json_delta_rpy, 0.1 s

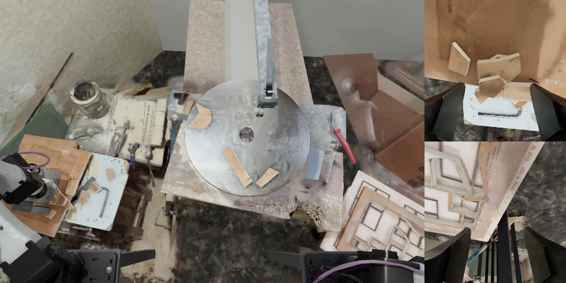R -39 -600 -251, 0 -3 -100, -97 23 -1, 70. L 206 536 -268, 3 40 -92, 99 -11 -2, 86. Camera 55 1 738, 32 0 -95, 1 -100 0

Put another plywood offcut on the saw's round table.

{"left": {"rotation": {"roll": -0.1, "pitch": 0.1, "yaw": 0.1}}}
